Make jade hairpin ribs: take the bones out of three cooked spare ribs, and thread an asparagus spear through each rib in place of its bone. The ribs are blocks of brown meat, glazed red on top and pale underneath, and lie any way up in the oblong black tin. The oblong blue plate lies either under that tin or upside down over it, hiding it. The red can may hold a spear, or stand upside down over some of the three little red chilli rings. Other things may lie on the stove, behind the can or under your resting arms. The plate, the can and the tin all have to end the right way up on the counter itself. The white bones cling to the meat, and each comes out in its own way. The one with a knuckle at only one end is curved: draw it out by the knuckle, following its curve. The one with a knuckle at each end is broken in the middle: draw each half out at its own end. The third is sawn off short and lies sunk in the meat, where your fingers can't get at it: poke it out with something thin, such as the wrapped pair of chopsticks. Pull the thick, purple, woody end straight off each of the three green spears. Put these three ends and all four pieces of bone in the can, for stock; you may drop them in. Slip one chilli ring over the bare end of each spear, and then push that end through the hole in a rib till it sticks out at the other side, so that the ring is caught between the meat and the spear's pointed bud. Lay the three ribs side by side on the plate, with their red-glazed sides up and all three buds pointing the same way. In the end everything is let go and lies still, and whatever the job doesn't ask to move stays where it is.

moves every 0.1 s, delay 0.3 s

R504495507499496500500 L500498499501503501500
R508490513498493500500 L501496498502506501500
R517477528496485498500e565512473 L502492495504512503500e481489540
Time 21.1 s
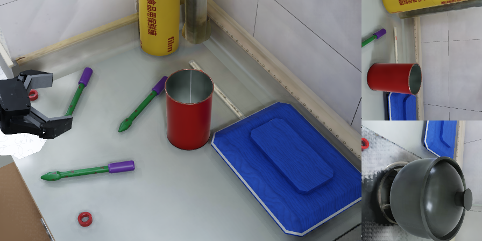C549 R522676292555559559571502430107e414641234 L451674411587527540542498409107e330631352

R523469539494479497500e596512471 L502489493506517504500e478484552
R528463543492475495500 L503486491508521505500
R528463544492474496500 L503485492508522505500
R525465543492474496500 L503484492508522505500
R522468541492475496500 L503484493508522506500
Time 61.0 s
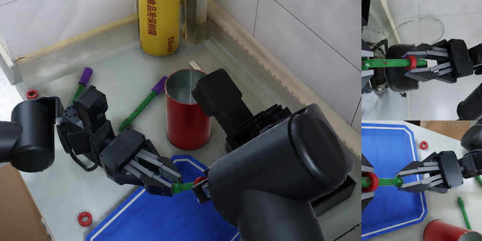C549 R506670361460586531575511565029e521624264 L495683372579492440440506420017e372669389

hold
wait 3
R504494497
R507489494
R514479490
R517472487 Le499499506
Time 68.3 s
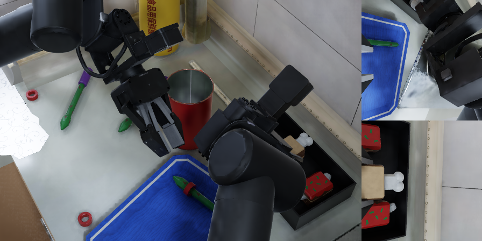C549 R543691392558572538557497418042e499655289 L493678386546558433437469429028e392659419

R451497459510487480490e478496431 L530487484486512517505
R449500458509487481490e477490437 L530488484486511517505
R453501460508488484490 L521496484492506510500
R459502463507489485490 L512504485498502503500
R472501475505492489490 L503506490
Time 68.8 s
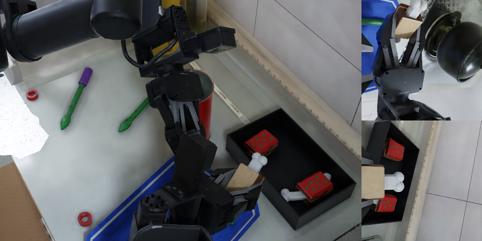C549 R525686375569539561570485430042e491657256 L501674380523552418438443447030e413653423

R481505484502495494490 L501503496e501497503
R492500493501498497490 Le500496505
R497501497 L500501502
Re495501498
Re495502498
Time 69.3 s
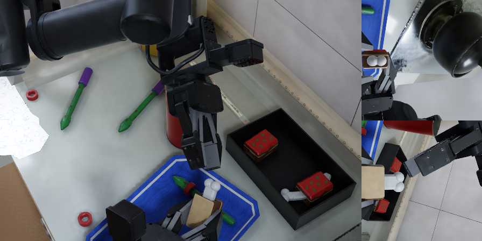C549 R507685361565514575575474440042e486651239 L507673373514547413441433455033e423650421

hold
R499498500
R499498501
R499498501
hold
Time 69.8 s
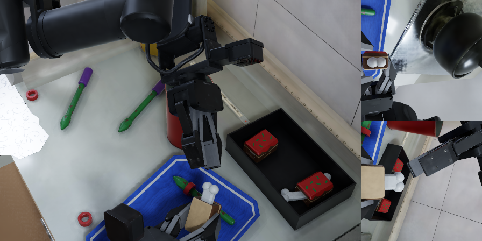C549 R507686360565514575575473440042e484651238 L507673374514547413441434455033e423649422

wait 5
L501504493
L502508486
L504511477500501501500
L505512473
L504508480
L501505490
L501502497500500500467e500498503
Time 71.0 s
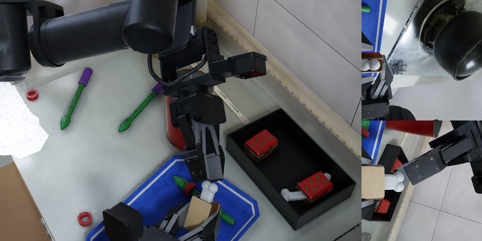C549 R507685360565514575575474440042e484651238 L508677368514548413441434454033e424651419

L500501498500500500467e500497504
L500500501500500500478
L500500501500500500485
L500500501500500500485
L500500501500500500485
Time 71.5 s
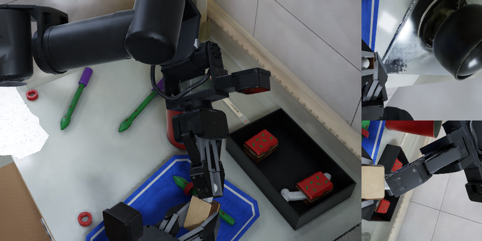C549 R507685360565514575575474440042e484651238 L508678364513548413441433455016e426652417

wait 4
L501498503
L502495506
L504490510
L505488512
L506487513
L505487512
L504490508e504487511
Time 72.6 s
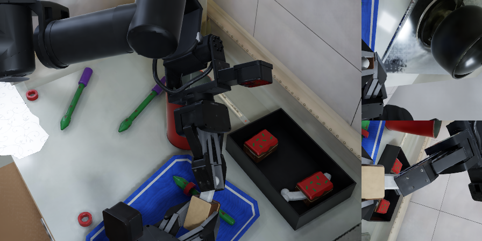C549 R507685361564514575576474440042e484651238 L509676366513547413440433455016e427650419

L502493505e502489510
R501498500501500504490 L500491511501497498490
R502496501503500508490 L498487514501494495490
R503490502506500515490 L495476529503488489490
R503487503508500522490 L494467541504484484490
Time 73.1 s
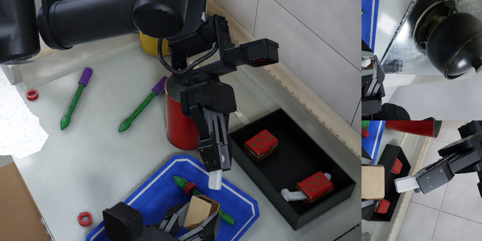C549 R507685360565515575576475440042e484651238 L512671372514548413441434454016e427645423

R505482504510501524490 L501467547505481482490
R505481504510501525490 L508473544505480483490e468511501
R504483503509501523490 L511483540505480485490e474511497
R504483503508500521490e498495493 L512491541506480488490
R503488502506500514490e497497495 L496505540505482495490
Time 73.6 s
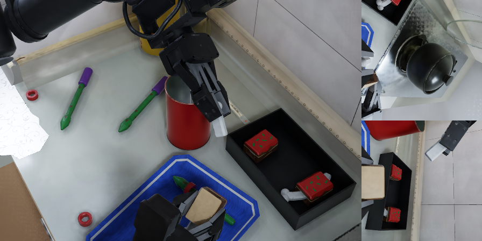C549 R508682361559525577578505438042e485649236 L512659388543548423441450437016e415649426

R503491501504501508490 L481514541503483501490
R500497501502500504490 L469521542502485506490
R500497501 L464523538500488508490
L473517527500491506490
L482511516500494504490e480496504
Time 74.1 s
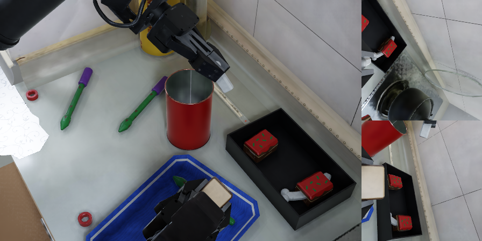C549 R510676362551533580570538439042e485647233 L512659412573547450463465414016e401655424

L492504505e488495505
L497502504
hold
hold
hold
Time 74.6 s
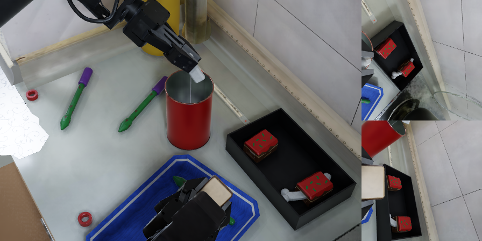C549 R510675363551532580570538440042e485647233 L503665423574553459476463410016e391654425

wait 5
R505499501501501503490 L500501499500500500518
R509498503502503507490 L500501499500500500518
R519495507503506514490 L500500500500500500515
R528492511505508519490
R534488514506510521490 L508500494499497499500e502503497
R535489514506511522490 L516499488498494497500e508510489
R536487514506510522490 L531499470494488495500
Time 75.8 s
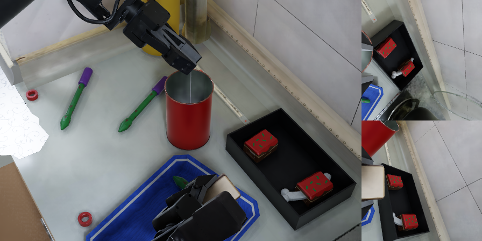C549 R514675364549538579559551438042e486648235 L503665422574553458476463410032e392655424

R536488513506510523490 L542498457492483493500
R534488513506510520490e501514523 L535497439489482492500
R530489512505509518490e499514524 L523497435490480492500e502529420
R520493508504506513490 L507498429491481493500e476519425
R515494505503504507490 L494502423491484494500
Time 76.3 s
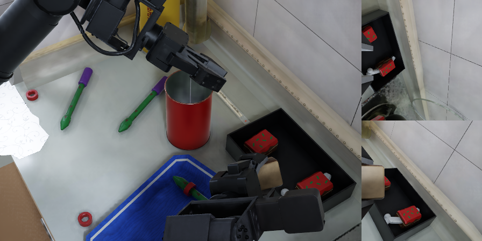C549 R531671370544549575521576438042e490652244 L516665409585544472492458410032e399665406

R506498503501502504490 L487502423492486494500
R503499501 L483503424492488495500e453494448
L495504451495494498500e476496483
L508507477
L509502498
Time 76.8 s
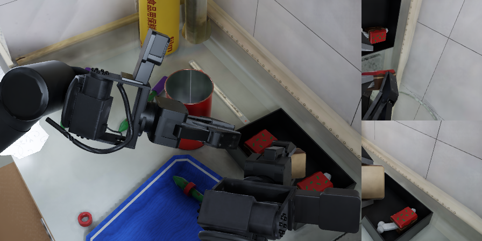C549 R538669372542552574503581442042e490655250 L517663377595530499516445418032e388673371

L503500500e503501506
Le500501506
hold
hold
hold
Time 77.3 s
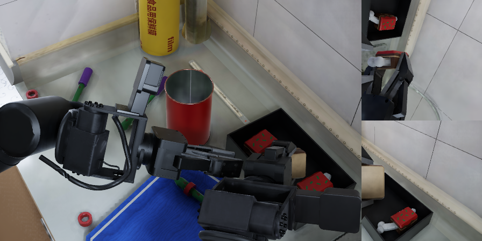C549 R538669372542552574502581442042e490656250 L517664368596530501518442420032e385672368

L508503501
L515505501499501499500
L524505502e520503519
L528506503e525502524
L520504502
L511501500
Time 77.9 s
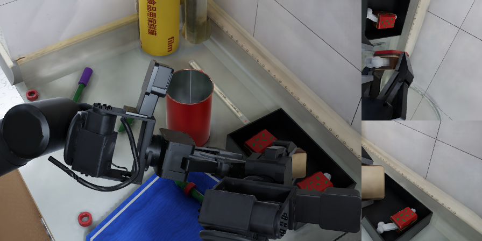C549 R538669373542552574502581442042e490656251 L521666368596529499517442421032e387673370

L504500500500500500468e504500512
L502499500500500500468e502500512
L500500500501501500479
L500500500500500500485
L500500500500500500485
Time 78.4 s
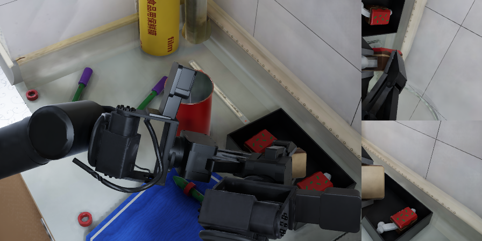C549 R538669373542552574502581442042e490656251 L528667369596529500517442421019e394673376

L500500500500500500485
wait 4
L496500499
L492499498
L487499497e487499518
L483499496e484498523
L482499496
L482498495
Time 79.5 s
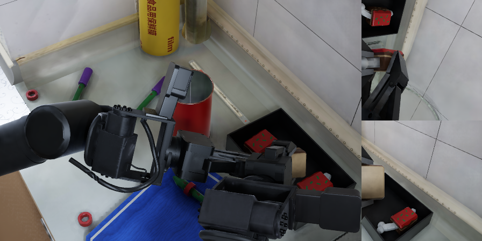C549 R538669373542552574502581442042e490656251 L526667369596529500517442421016e392673378

L485499496
L489500497e491497514
R493495496501497501490 L492497507502501502490e496496525
R486490491501495503490 L493493515505503503490
R471480479502489505490 L488484537510504506490
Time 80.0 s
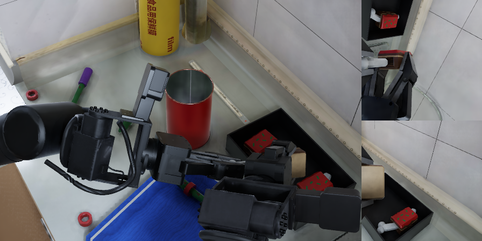C549 R538669373542552574502581442042e490655249 L518667367596529499517442421016e385672386

R458473470503485508490 L482481552514505510490
R451480462504482509490 L481480566518505510490
R445491460505481509490e488455445 L480486569518506510490
R450509461503483509490e484458455 L479498571518506511490
R454518465502484509490 L478506570518505512490
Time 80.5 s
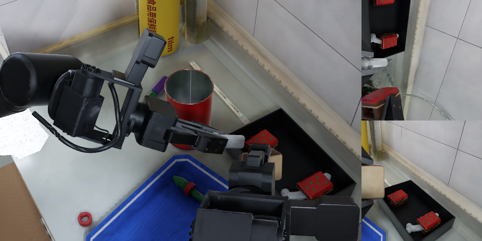C549 R524660364522551583504585447042e490646237 L512663381591542497517456412016e385666404

R469518474500489506490 L480513562516504511490e488469533
R481514483500494504490 L483516554514504510490
R491507492500497503490 L488514537509503507490
R496504496 L492508525506502504490
L496503510503501502490
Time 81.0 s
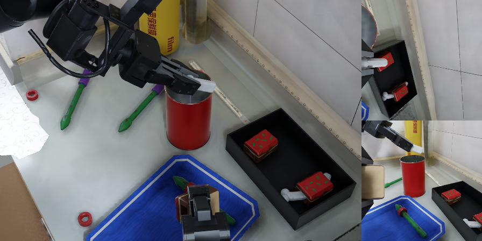C549 R502662350493546589506589454042e485628219 L502666413581559502511487402016e381651427

L499501505
hold
hold
hold
hold
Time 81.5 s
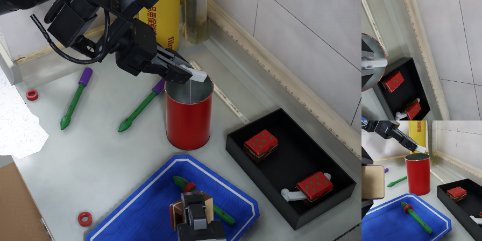C549 R501664349491546588505589454042e484627218 L499669422578563504510495401016e379646432

hold
hold
L500500500500500500518
L500500500500500500518
L500500500500500500515
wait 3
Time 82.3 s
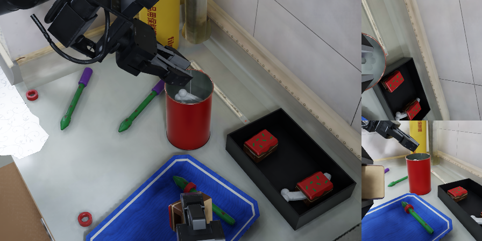C549 R501664348491546588505589454042e484627218 L499669422578563504510495401030e379646432

hold
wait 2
L497499491501501500500
L495498482502502500500
L491497462504506501500
L488497448506509502500
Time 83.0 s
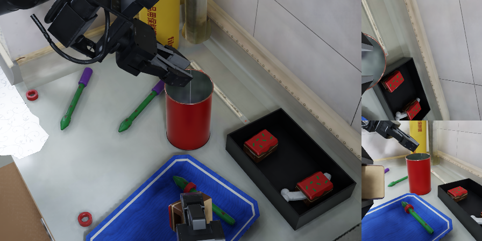C549 R501664348491546588505589454042e484627218 L499669421578563505510495401032e380646431

L495504447505513506500
L503511455504516510500
L513517466504518513500
L518522472504520515500
L520523475504520516500e562482511
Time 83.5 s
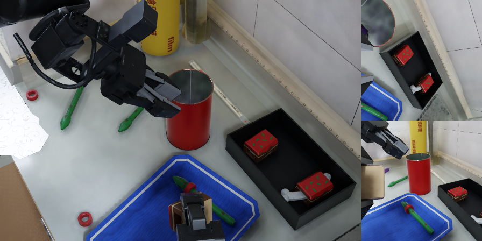C549 R501664348491546588505589454042e484627218 L495671402574568499495504400032e385648430

L520523476504520516500e561475510
L510524484505520517500
L503523490506520516500
L491520500507518514500
L482518507507516513500e515460518
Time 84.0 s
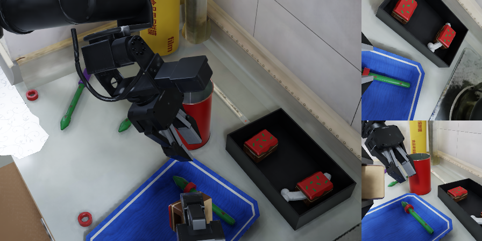C549 R501664348491546588505589454042e484627218 L502683387548586482459504409032e412642433

L483513510505510509500e507464517
L490508511504506505500
L494504505502503503500
L498502502
hold
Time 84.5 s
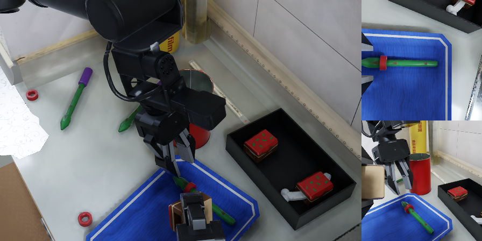C549 R501664348491546588505589454042e484627218 L496692387523595480436500423032e424628437

hold
hold
L501509498
L503517497
L504526495
L505530494e505501497
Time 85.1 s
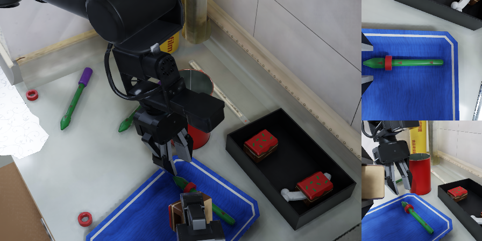C549 R501664348490546588505589454042e484627218 L496693388521596482435500424032e425627438

L502523495e504497499
L500512499
L501503500500500499468
L501501500500501499468
L500501500500500500477
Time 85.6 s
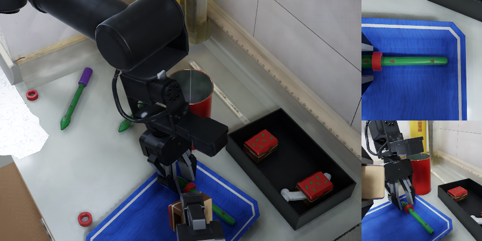C549 R501664348490546588505589454042e484627218 L497704386521596481434500424032e426628436

L500500500500500500477
L500500500500500500477
hold
hold
hold
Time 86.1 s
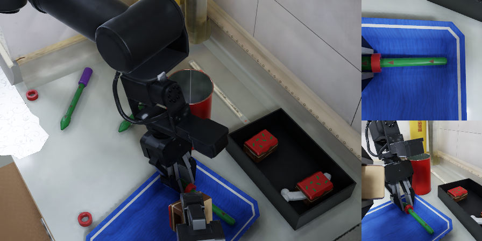C549 R500664348490546588505589454042e484627218 L498704386522596481434500425024e426628436

hold
L500500500500500500514
L500500500500500500511
L500500500500500500509
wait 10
L499496501
L498491502
L496479504
L495469507
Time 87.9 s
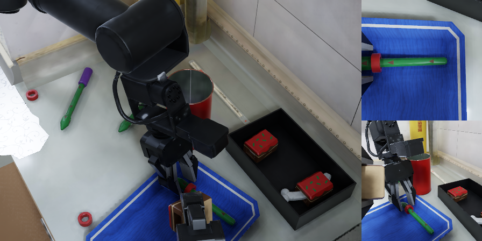C549 R500664348490546588505589454042e484627218 L498704386521596481434500425033e426628436

L497471506500498499500e496480510
L498479504e497481508
L499490504
L500497502
hold
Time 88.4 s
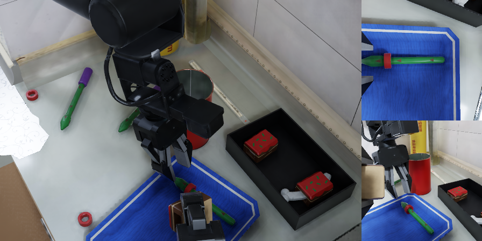C549 R500664348490546588505589454042e484627218 L495694387521596481435499424033e425623439

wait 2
L502508498
L504516496499499499500
L505526494
L505531493
L503523494e507504495
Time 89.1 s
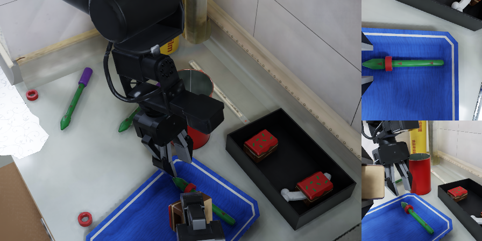C549 R500664348490546588505589454042e484627218 L496693388522596482435500424033e425621440

L500513497e505499498
L501504501501500500466
L501501500500500500466
L501500499500501500478
L501500500500500500481
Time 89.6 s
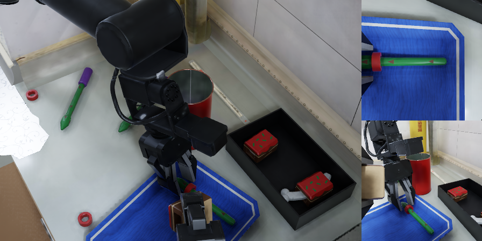C549 R500664348490546588505589454042e484627218 L498704385522596481436500423028e427624438

L501500500500500500481
L500500500500500500481
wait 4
L501500500500500500514
L501500500500500500508
L500500500500500500506
hold
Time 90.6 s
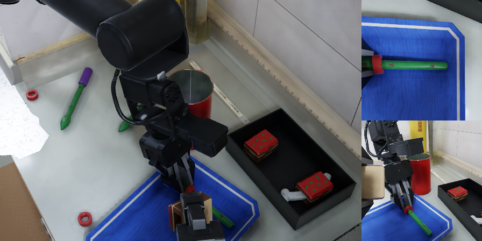C549 R500664348490546588505589454042e484627218 L498704385522596481436500423020e427624438

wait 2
L499500501
L498501502
L498502502
L497501502
L498501501500500500473
L499501501500500500473
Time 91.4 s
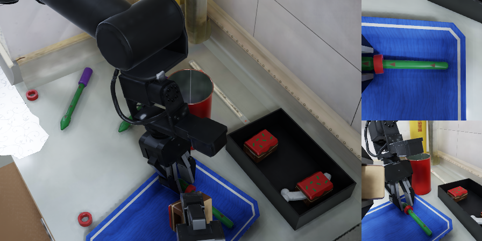C549 R500664348490546588505589454042e484627218 L497704386522596481436500424027e427624438

L500501500500500500483
L499500500500500500483
L499500500500500500483
hold
hold
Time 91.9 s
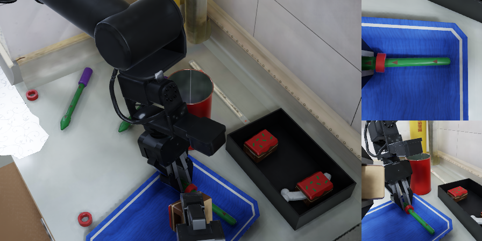C549 R500664348490546588505589454042e484627218 L497705386522596481436500424017e426624438

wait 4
R498496495503498501490 L500492500
R496492490505496503490 L500484500
R493485478509493508490 L504469495500506496490
R489477469514490511490 L506459489501513493490
R489476462515489512490 L508455484502520489490
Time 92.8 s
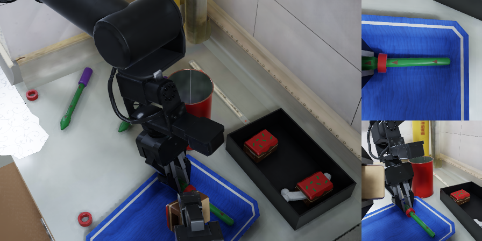C549 R499662347488543589505590457042e483626217 L496703386522596481435499424017e426623439

R490474461516489513490 L508457481502524488490
R490473461517488513490 L506458479502525488490
R489472461517488513490 L506458480502525487490
R490474464516488513490 L505458480502525487490
R491474468516489512490 L505459480502524487490
